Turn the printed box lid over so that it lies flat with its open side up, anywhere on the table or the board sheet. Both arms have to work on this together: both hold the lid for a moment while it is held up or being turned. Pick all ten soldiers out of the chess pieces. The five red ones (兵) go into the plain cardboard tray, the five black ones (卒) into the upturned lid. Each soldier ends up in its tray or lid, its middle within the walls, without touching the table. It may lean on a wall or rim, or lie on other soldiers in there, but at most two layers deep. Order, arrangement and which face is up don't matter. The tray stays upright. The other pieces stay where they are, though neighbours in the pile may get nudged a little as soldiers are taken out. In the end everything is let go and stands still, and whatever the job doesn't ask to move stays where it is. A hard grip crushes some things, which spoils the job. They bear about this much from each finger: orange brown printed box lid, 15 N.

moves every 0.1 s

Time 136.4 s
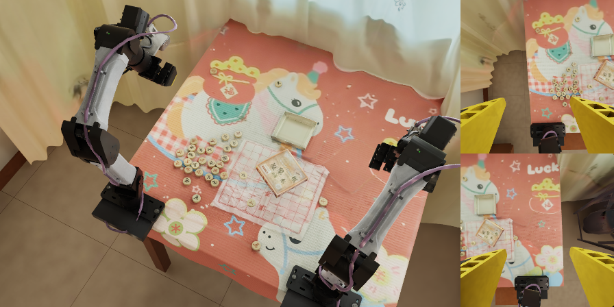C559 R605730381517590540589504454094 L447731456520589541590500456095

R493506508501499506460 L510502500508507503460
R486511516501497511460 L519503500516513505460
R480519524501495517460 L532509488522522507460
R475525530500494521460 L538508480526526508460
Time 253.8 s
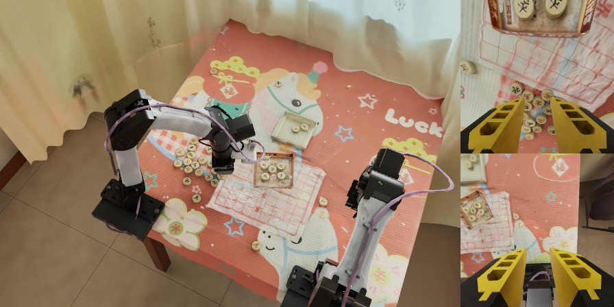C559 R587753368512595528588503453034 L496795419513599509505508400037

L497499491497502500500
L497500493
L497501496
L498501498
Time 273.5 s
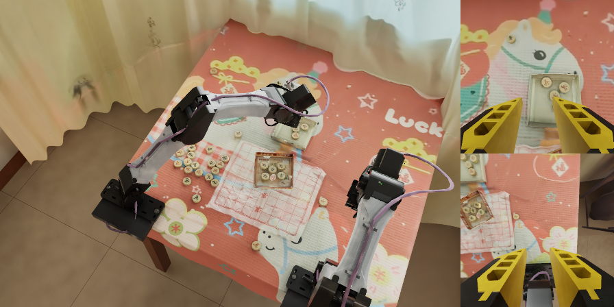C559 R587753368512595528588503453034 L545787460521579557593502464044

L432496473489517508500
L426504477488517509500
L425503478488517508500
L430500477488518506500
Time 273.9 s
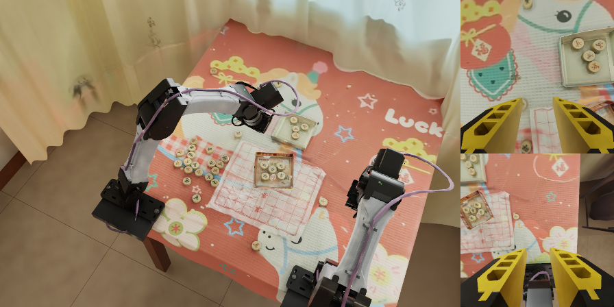C559 R587753368512595528588503453034 L521788454516587546588509453044

L431499475489519505500
L430504473488520505500
L428510472488520506500
L427515472487520507500
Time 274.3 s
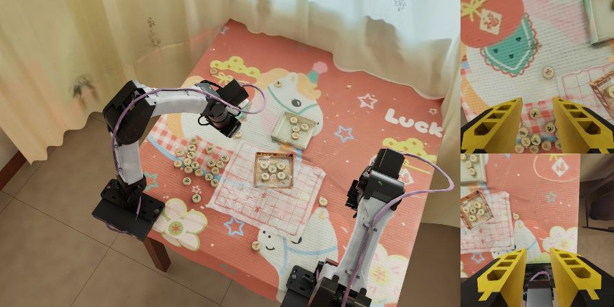C559 R587753368512595528588503453034 L493788448515593533579509439044

L426517471487520508500
L430516471487518508500
L434515471488517507500
L445513475489513505500
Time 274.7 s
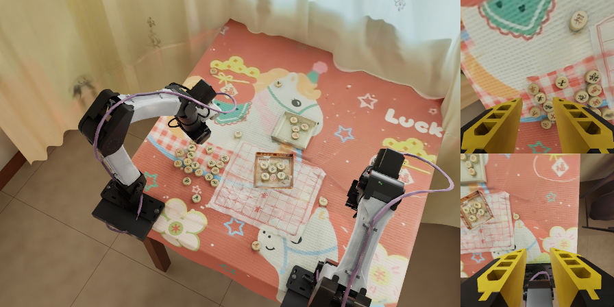C559 R587753368512595528588503453034 L470792444510597523570510430044

L452513477490509503500
L471509481492507501500
L486507484494506500500
L497504486495505499500
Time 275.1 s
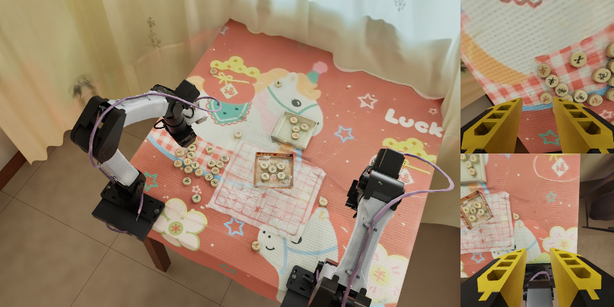C559 R587753368512595528588503453034 L461793442508598519567509426044

L499504487496503499500
L499504487496502499500
L499504488496502499500
L499504489496502499500
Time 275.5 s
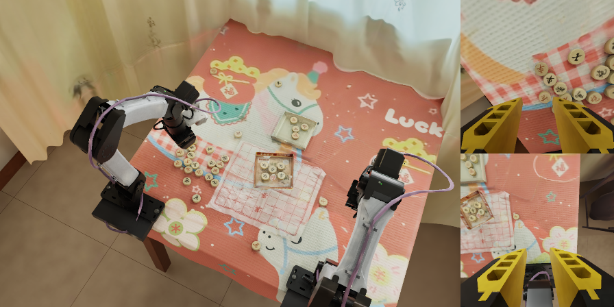C559 R587753368512595528588503453034 L460794441509598518566507425044

L500502493497501499500
L500501495
L500500498
hold
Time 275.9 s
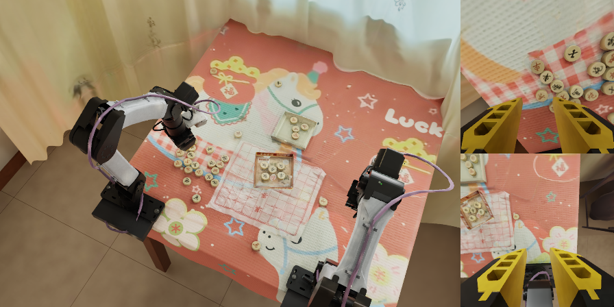C559 R587753368512595528588503453034 L461794439510598515566505425044

hold
hold
L497509498497503503500
L495517495494506506500
L493525492491505509500
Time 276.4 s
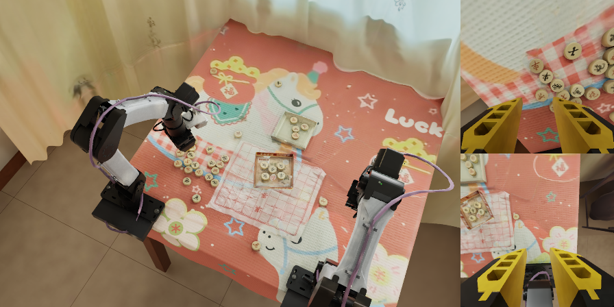C559 R587753368512595528588503453034 L460796439508599512563505423044

L492529490489503510500
L492524492491502508500
L493519494493501506500
L496511497496501504500
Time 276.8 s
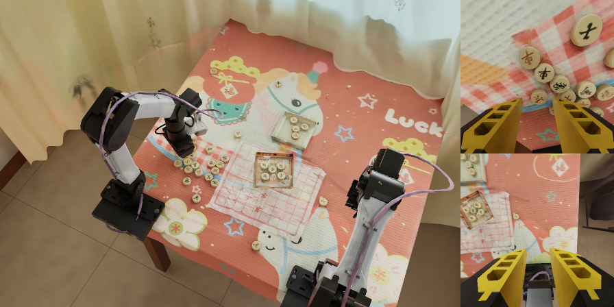C559 R587753368512595528588503453034 L458802436501600503561502421044

L498508499498500503500
L499505500
L498504501
L498504501
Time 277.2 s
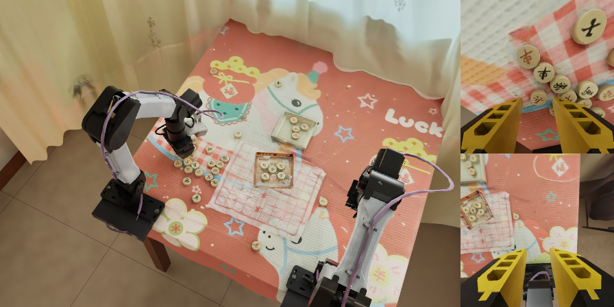C559 R587753368512595528588503453034 L458803436500600502561501421044

L498504501
L499504501
L499502501
hold
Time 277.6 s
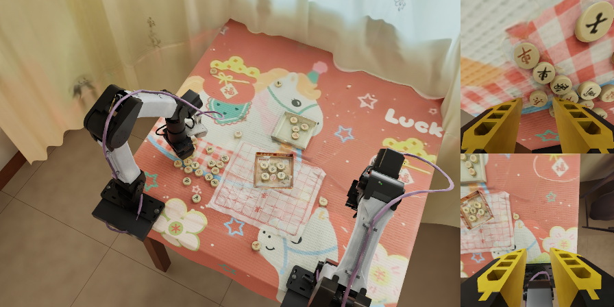C559 R587753368512595528588503453034 L458804435499600501561501421044

hold
hold
L500500501500500500473
L500500501500500500473
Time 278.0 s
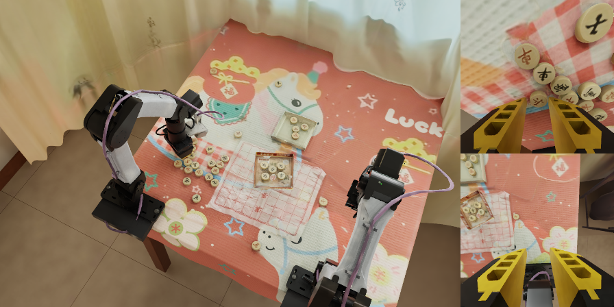C559 R587753368512595528588503453034 L458804435499600501561501421028

L500500501500500500486
L500500500500500500494
L500500500500500500494
L500500500500500500494
L497488495497500501504
L494476490495500503500
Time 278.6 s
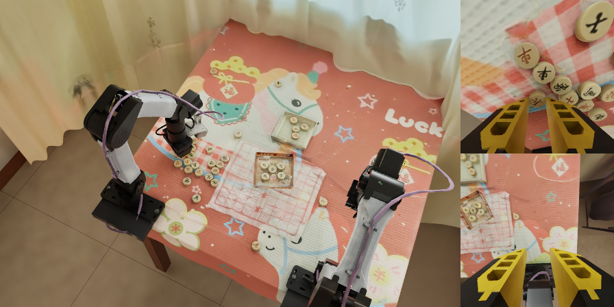C559 R587753368512595528588503453034 L457803435498600500561501421024

L508463497497504499500
L523452507502507493500
L544456513503514487500
L557465512502521484500
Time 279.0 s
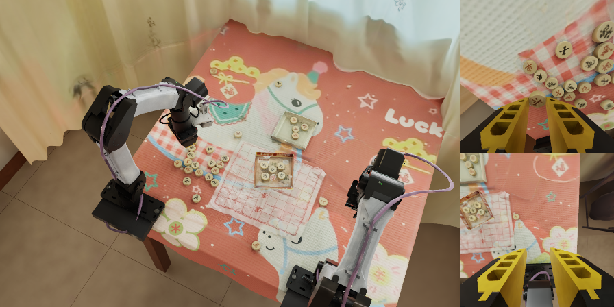C559 R587753368512595528588503453034 L465791440504600504555501417024

L570475510500526482500
L577483510498529482500
L583485512499531480500
L588483515500531478500
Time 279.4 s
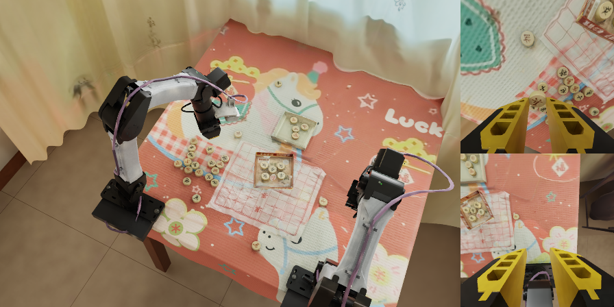C559 R587753368512595528588503453034 L488787445519598499530494405024

L589485516501532476500
L589487515501532476500
L588492513500532477500
L587493512499533477500
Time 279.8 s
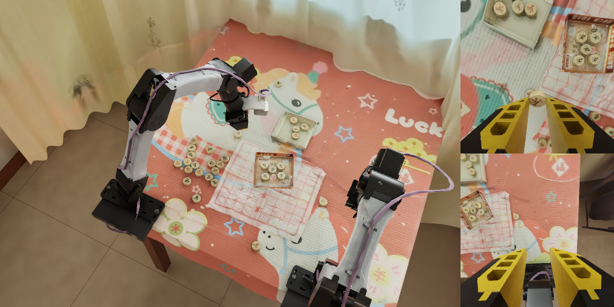C559 R587753368512595528588503453034 L515787452536593492499492400024

L588494516501530477500
L586494519503527477500
L571507512502521481500
L558520505501517485500
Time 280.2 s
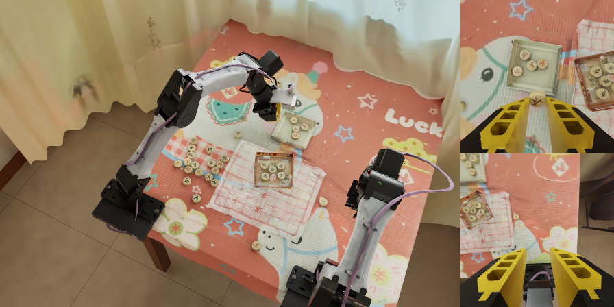C559 R587753368512595528588503453034 L540790461551585486475499403024

L535532493498511492500
L522536489497508495500
L514523489497505496500
L511511491498504495500
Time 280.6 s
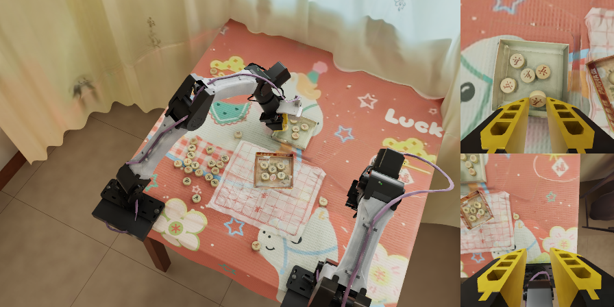C559 R587753368512595528588503453034 L546801459550585482469499405024

L510503494498503495500
L507501494498503496500
L506501494497503496500
L506501494497503497500
L506501494497503497500
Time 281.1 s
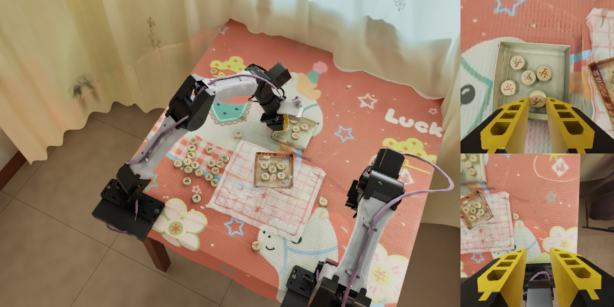C559 R587753368512595528588503453034 L547801460551584483469499405024

L506501494497503497500
L505500495498502497500
L505497497499502497500
L504496499
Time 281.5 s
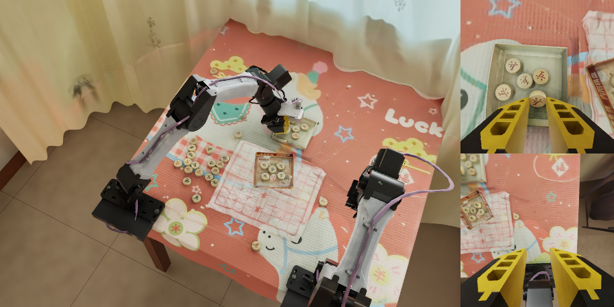C559 R587753368512595528588503453034 L548802458552583479467497406024

L502497500
L501498501
L501498502
L500498502
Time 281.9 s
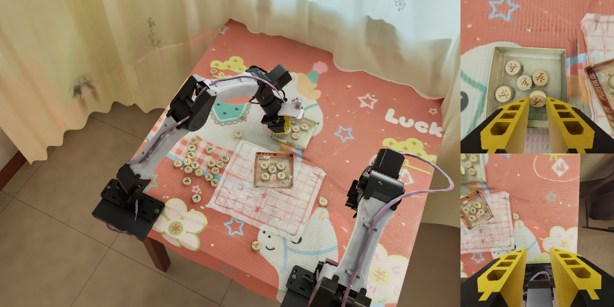C559 R587753368512595528588503453034 L548802458553582479466498406024

L500498502
hold
hold
L499500501500499500514
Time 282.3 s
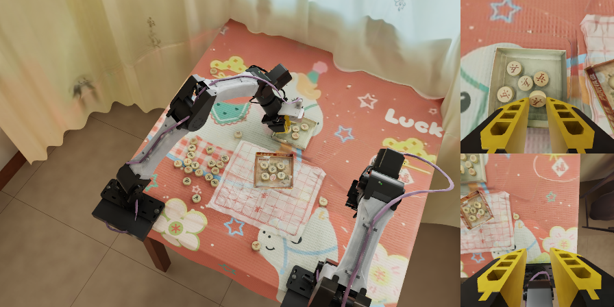C559 R587753368512595528588503453034 L548801458553582479466498406026

L499500500500499500510
L499500500500499500506
hold
hold
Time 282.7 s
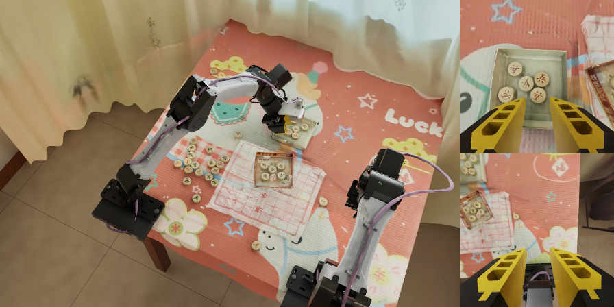C559 R587753368512595528588503453034 L549801458554582479466498406034

L498501499
L492492497498500503500
L487481496497500504500
L486464498498500503500
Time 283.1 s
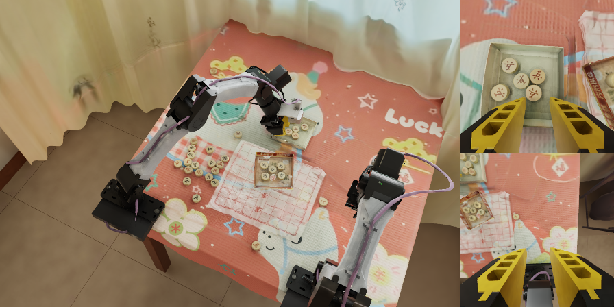C559 R587753368512595528588503453034 L546802456550583477466494406034

L489446503501500500500
L485429501503500496500
L479420498505500494500
L467423487504500496500
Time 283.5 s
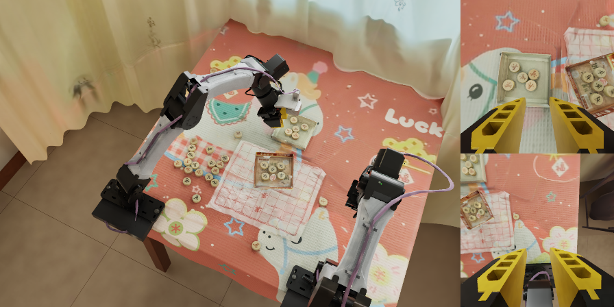C559 R587753368512595528588503453034 L544790456551583478467495406034

L458435476
L458453473
L462464476
L476477487
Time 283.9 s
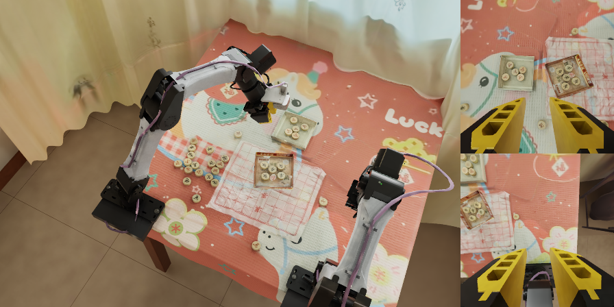C559 R587753368512595528588503453034 L532771448553582479466498406034

L486486494
L492492499
L493495500
L493494500
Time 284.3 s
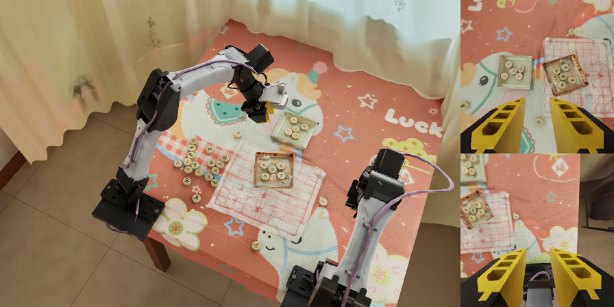C559 R587753368512595528588503453034 L531770447553582479466498406034

L493494500
L494494500
L496494500
L498494500
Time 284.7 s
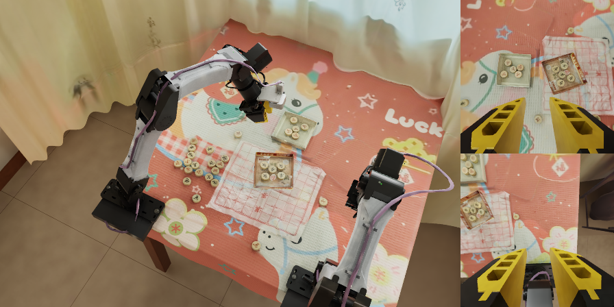C559 R587753368512595528588503453034 L529769447552583479466497406034

L500496500
hold
hold
hold
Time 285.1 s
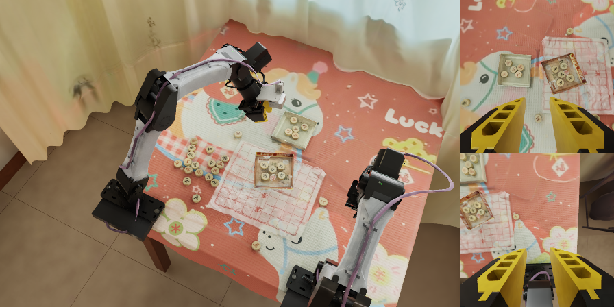C559 R587753368512595528588503453034 L529769447552583479466498406034

hold
hold
hold
hold
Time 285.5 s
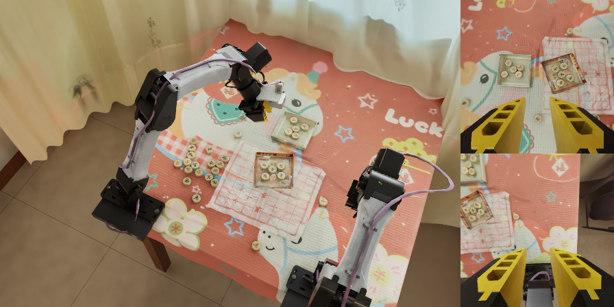C559 R587753368512595528588503453034 L529769447552583479466498406034

hold
hold
hold
hold
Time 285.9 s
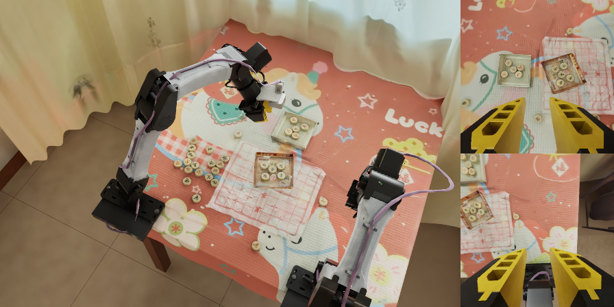C559 R587753368512595528588503453034 L529769447552583479466498406034

hold
hold
hold
hold
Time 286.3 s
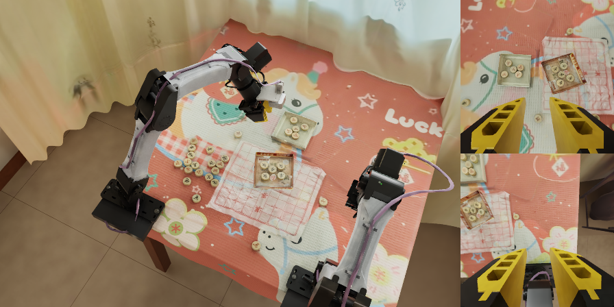C559 R587753368512595528588503453034 L529769447552583479466498406034

done
